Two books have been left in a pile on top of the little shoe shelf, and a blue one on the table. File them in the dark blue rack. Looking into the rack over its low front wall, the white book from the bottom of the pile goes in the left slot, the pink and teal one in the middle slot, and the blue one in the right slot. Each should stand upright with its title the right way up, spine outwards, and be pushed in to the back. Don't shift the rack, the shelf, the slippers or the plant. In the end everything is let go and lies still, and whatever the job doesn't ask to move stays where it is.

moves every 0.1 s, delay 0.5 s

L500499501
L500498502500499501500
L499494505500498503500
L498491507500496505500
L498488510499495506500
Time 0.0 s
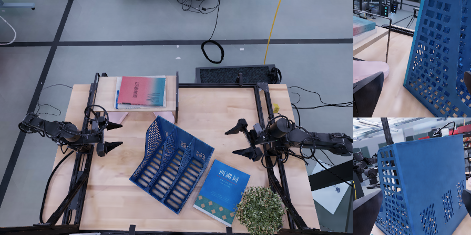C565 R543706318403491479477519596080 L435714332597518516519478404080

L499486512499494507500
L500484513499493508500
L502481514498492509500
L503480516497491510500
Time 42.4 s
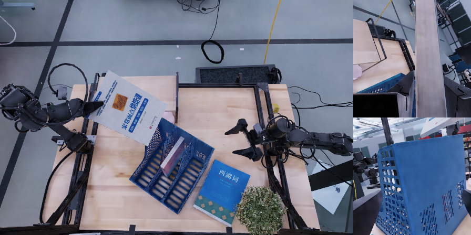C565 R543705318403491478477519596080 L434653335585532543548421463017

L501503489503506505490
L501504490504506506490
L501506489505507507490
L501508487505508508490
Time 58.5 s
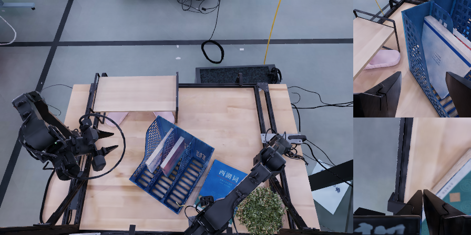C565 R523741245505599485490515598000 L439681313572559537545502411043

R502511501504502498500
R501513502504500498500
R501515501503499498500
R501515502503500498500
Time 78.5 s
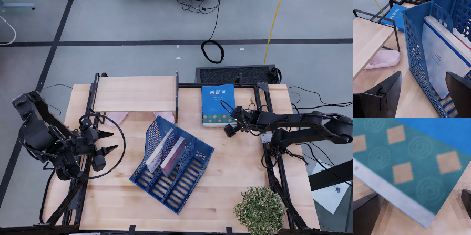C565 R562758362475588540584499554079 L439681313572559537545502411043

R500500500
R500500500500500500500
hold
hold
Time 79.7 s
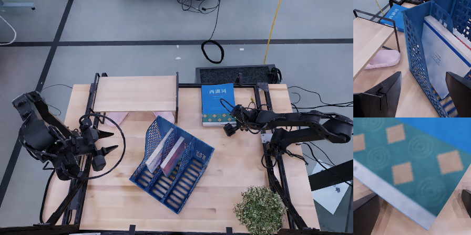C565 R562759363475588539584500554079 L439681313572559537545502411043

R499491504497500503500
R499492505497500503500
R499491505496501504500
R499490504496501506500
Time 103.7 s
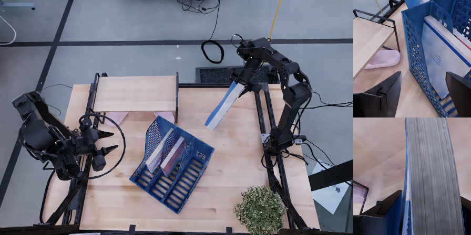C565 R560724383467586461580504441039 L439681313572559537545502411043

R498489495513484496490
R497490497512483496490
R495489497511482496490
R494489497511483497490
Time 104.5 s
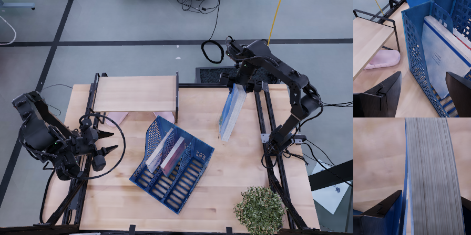C565 R557713378490599489598508480039 L439681313572559537545502411043

R486485494509482499490
R485484493509481499490
R485483491510481501490
R485483489510482502490
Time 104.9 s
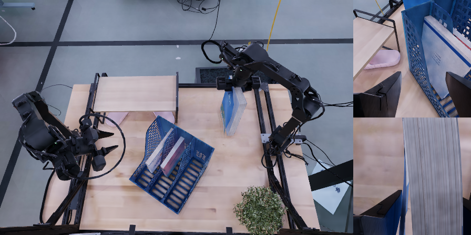C565 R554709377497600502600503506039 L439681313572559537545502411043

R487482486510482504490
R489482484510482506490
R490481483510482507490
R490481482510483507490
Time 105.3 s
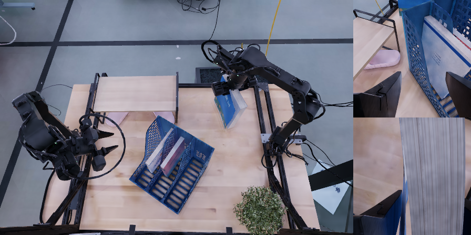C565 R548703374496599513595500532039 L439681313572559537545502411043

R489478481509483508490
R489476480509483509490
R489473481509483510490
R489471481509483511490
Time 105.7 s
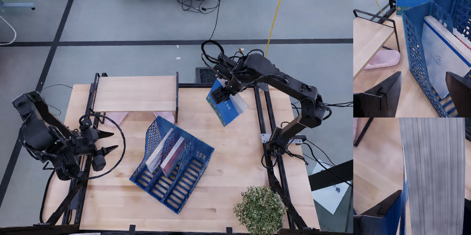C565 R543696368486596524584499555039 L439681313572559537545502411043

R489467480508484512490
R489465480508484512490
R489462480507485513490
R488459479507485514490
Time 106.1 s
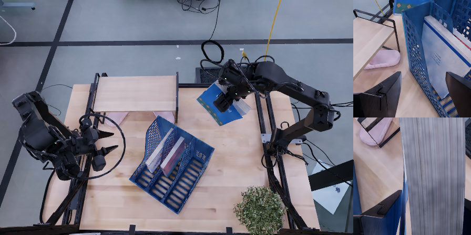C565 R538688360469590530568499573039 L439681313572559537545502411043

R488455479506485515490
R488452479506485515490
R489449480506486516490
R489448478505487517490
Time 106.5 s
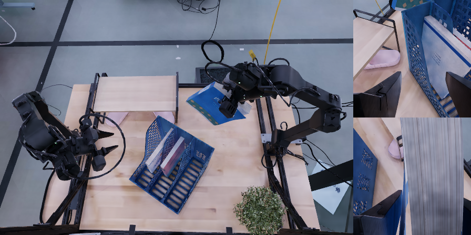C565 R533676352450581530550499587039 L439681313572559537545502411043

R487449476503486516490
R486451475503485516490
R485456472502484515490
R484461469501484514490
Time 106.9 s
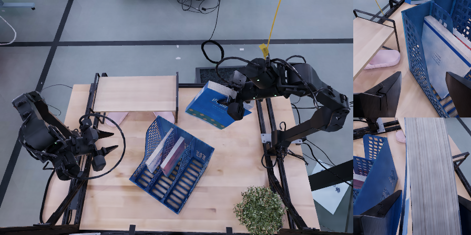C565 R528659344430567523531500595039 L439681313572559537545502411043

R489475478500489509490
R494487488500493505490
R496493494500496503490
R497494495500497502490
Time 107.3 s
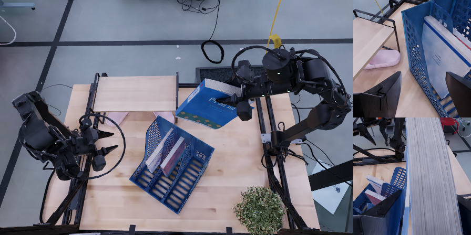C565 R522638333412548509509499600039 L439681313572559537545502411043

R498493493500497503490
R498494495500498503490
R498495495500498502490
R499494496500498502490
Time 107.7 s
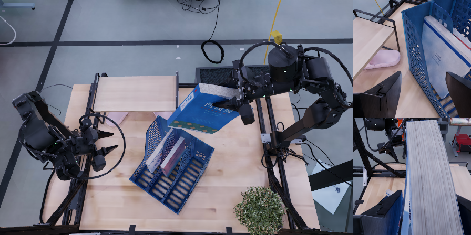C565 R518632327409541498498500600039 L439681313572559537545502411043

R499494496500498502490
R499495496500497502490
R499495495500497503490
R499494495500498503490
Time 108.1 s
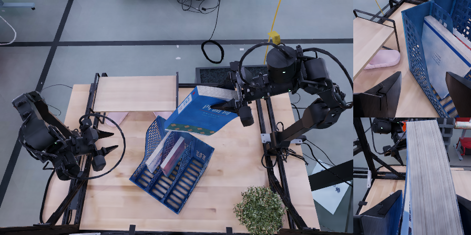C565 R516631325408539495495500600039 L439681313572559537545502411043

R499494495500498502490
R499493496500498502490
R498495496500498502490
R499495496500498502490
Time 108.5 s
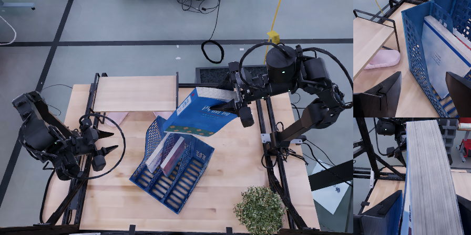C565 R516631323408539492492500600039 L439681313572559537545502411043

R500495497
R500496499
R501497500
R501497499
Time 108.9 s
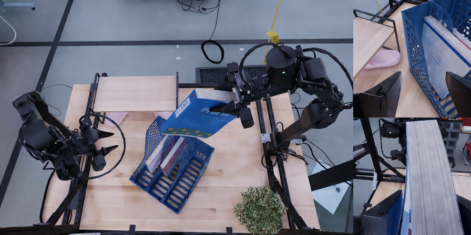C565 R515630321408537490489500599039 L439681313572559537545502411043

R501496499
R501496500
R501497501
hold
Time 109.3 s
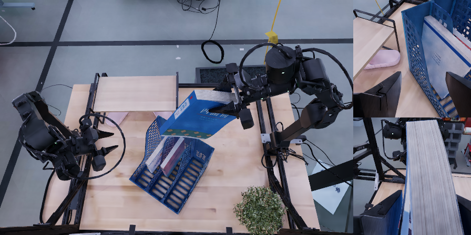C565 R514629321408537489488500599039 L439681313572559537545502411043

hold
hold
hold
hold
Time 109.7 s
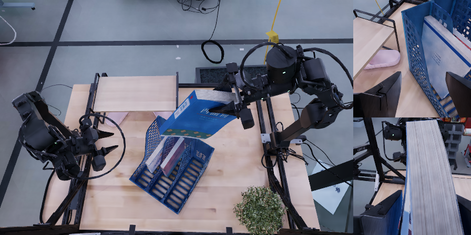C565 R514629321407536489488500599039 L439681313572559537545502411043

R497499494500497501490
R494500488500495501490
R492501486499493501490
R491501487499494501490
R492500487500494501490
R492500487500494501490
R494500490500495501490
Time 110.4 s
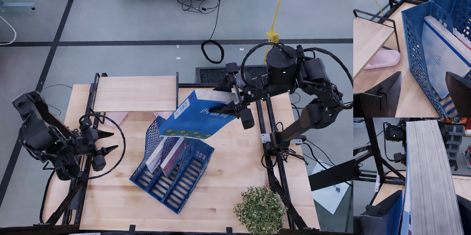C565 R514628319407535487486500599039 L439681313572559537545502411043

R494502489500495500490
R493503488500494500490
R492504487500493500490
R492504487500493501490
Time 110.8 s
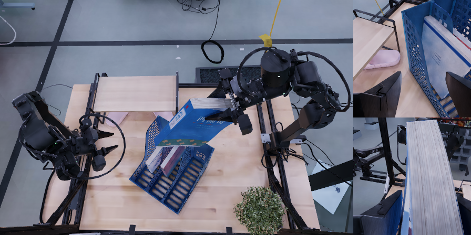C565 R510628313408533477476500597039 L439681313572559537545502411043

R493504487500493500490
R492504486500493500490
R495502491500495500490
R495504491500495500490
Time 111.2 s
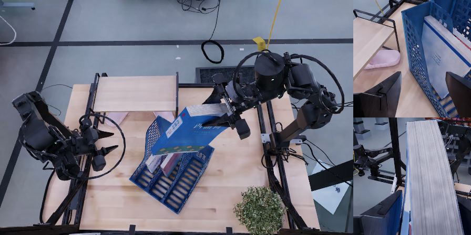C565 R508629308410532469468501595039 L439681313572559537545502411043

R494504490500494500490
R493506488500492500490
R492506487500492500490
R493506487500492500490
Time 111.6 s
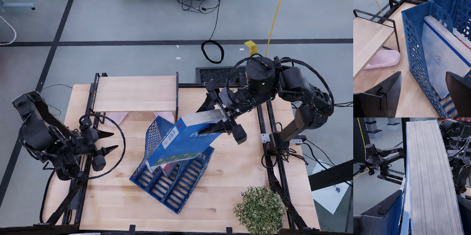C565 R505630304413532462460501592039 L439681313572559537545502411043

R495505491500494499490
R496506492500493499490
R495508491501492499490
R494510489501491499490
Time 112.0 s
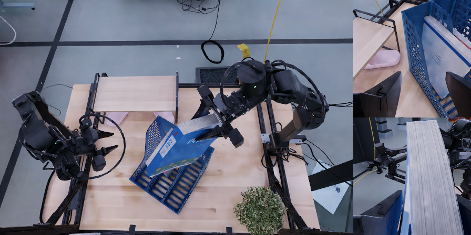C565 R502632299417531453451501587039 L439681313572559537545502411043

R493510490501491499490
R495508491500493499490
R495509493500493499490
R496511493501491499490
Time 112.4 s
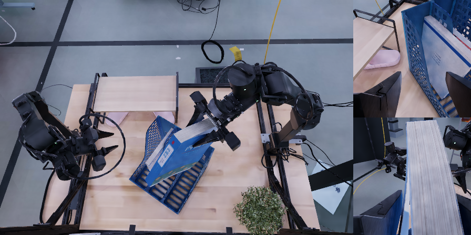C565 R500634296422532447444501583039 L439681313572559537545502411043

R496513492501490498490
R496513492502491499490
R497510494501493499490
R498511495501494498490
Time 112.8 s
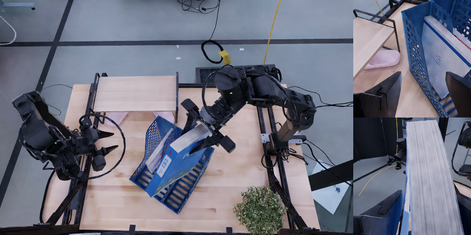C565 R498637292428533438435502576039 L439681313572559537545502411043

R497513495502495498490
R497515495502495498490
R497515495502494498490
R498515494502494498490
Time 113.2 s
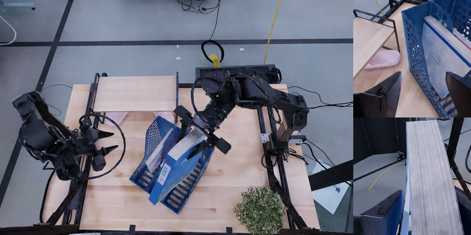C565 R496642289437535431427502568039 L439681313572559537545502411043

R498514494502494498490
R498510497502496499490
R499511498502498498490
R500513499504500497490
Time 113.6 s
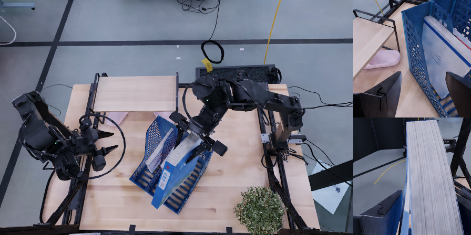C565 R495648287444538426421502561039 L439681313572559537545502411043

R500516498505499496490
R500516498505499497490
R499516498504499497490
R499517498504500497490
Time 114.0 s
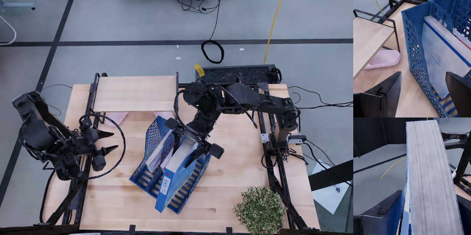C565 R494652285449541424418502557039 L439681313572559537545502411043

R500514499504500497490
R500515499504500496490
R500513500505500497490
R500516499505499496490
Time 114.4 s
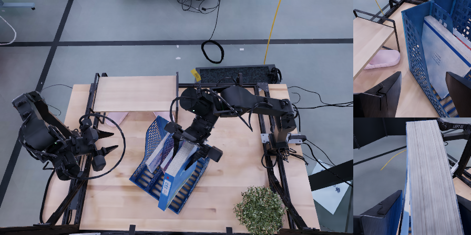C565 R494658285451547427417502556039 L439681313572559537545502411043

R500517499505499496490
R500516499505500496490
R500516499505500496490
R500514499505500497490
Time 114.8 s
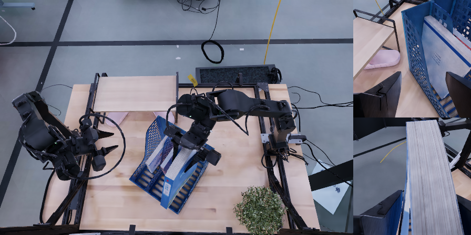C565 R494664284453554430418502557039 L439681313572559537545502411043

R500514500505500497490
R500515500505500496490
R500517500505500496490
R501516500505500496490
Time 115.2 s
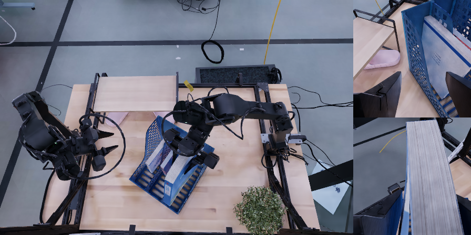C565 R494670284457561434417502556039 L439681313572559537545502411043

R501517500505500496490
R501516499505500496490
R500514500504500497490
R500513500504500496490
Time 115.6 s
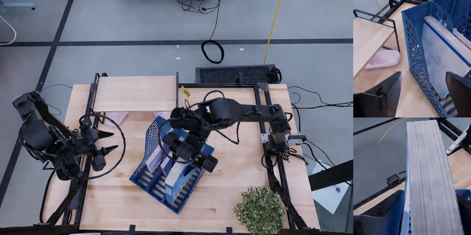C565 R494675284459567438417502556039 L439681313572559537545502411043

R501515500505500496490
R501516501506500496490
R501517501506500496490
R501516500506499496490
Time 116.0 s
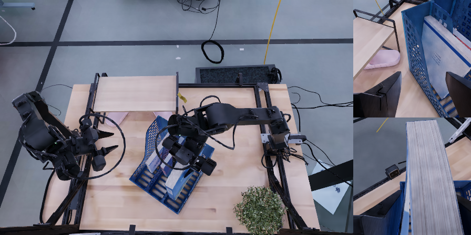C565 R494682284463573443417502556039 L439681313572559537545502411043

R501517500506500495490
R501512500504500497490
R501512501504500497490
R501514501504500496490
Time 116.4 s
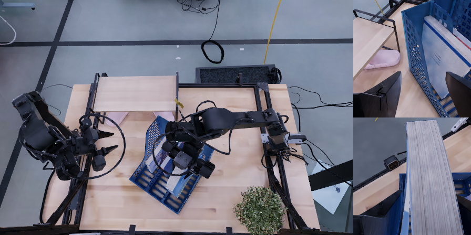C565 R494687284466578447417502556039 L439681313572559537545502411043

R501515502505500496490
R502515501505500496490
R501513501505500496490
R501512501505500497490
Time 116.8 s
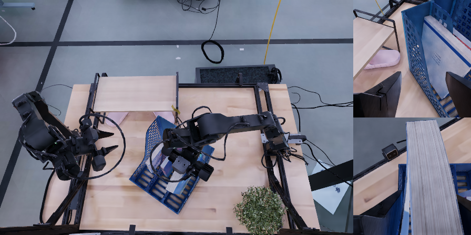C565 R494692284470583453417502556039 L439681313572559537545502411043

R502511501504500497490
R502509501503500497490
R501506501502500498490
R502506502502500498490
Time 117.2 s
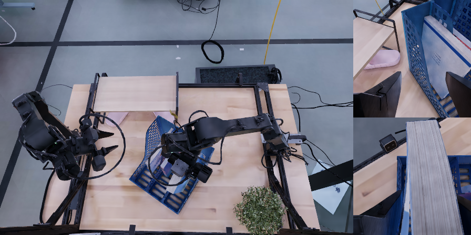C565 R494697284474587458417502556039 L439681313572559537545502411043

R503507502503500498490
R503507502503500497490
R502506503503500497490
R503506502503500498490
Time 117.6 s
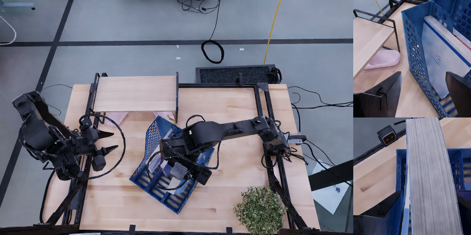C565 R495701284477589462417502556039 L439681313572559537545502411043

R502505503503500498490
R502506502502500498490
R503505502502500498490
R503506502503500498490
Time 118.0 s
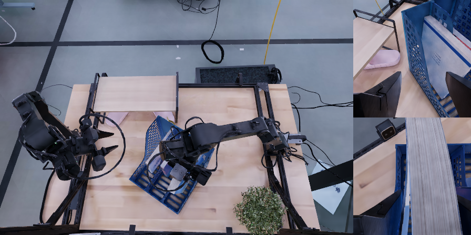C565 R495703285479591465417502556039 L439681313572559537545502411043

R503506502503500498490
R502506503503500497490
R503506502502500497490
R503506503502500498490
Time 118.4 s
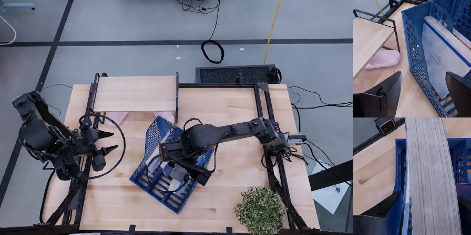C565 R496705285481593468417502556039 L439681313572559537545502411043

R503505502
R502502501
hold
hold
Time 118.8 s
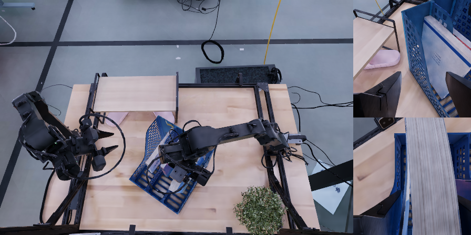C565 R496706286483594471417502556039 L439681313572559537545502411043

hold
hold
hold
hold
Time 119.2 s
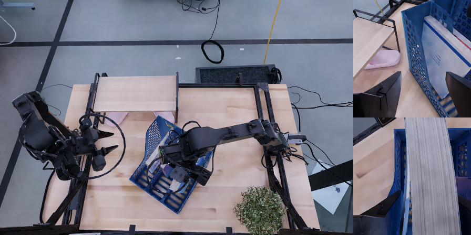C565 R497708286484595472417502556039 L439681313572559537545502411043

hold
R500502500501500499490
R500504500502500498490
R500505500
R500506500502500499490
R500506501
R500504501
R500504500501500499490
R500505500502500498490
R499505500
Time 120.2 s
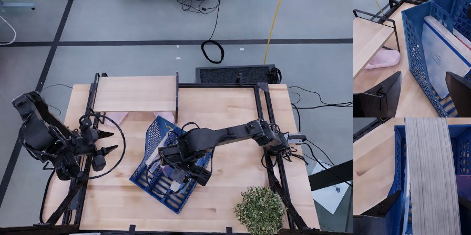C565 R497709286486596474417503555039 L439681313572559537545502411043

R500500500500500500490
hold
hold
hold
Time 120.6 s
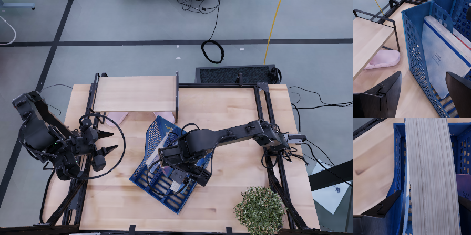C565 R497710287486596475417502555039 L439681313572559537545502411043

hold
R500501500501500500514
hold
hold
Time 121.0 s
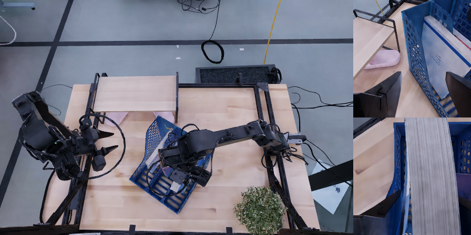C565 R497710287486596476417502555039 L439681313572559537545502411043

R500501500500500499493
R500501500500500499491
R500501500500500500494
hold
hold
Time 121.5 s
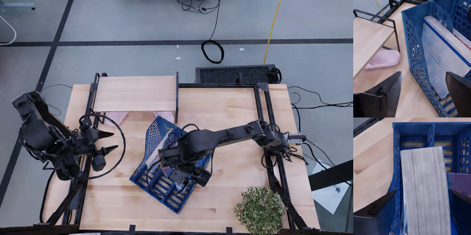C565 R497710287485596476417501555051 L439681313572559537545502411043

hold
R500500500500500500511
R500500500500500500511
R500500499500500500507
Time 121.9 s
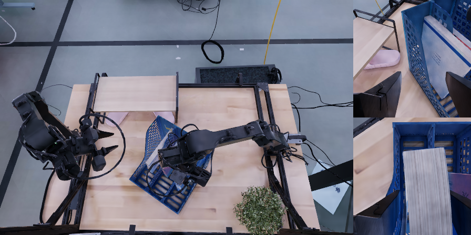C565 R497710287486596476417501555043 L439681313572559537545502411043

hold
hold
hold
R500490501496500502500
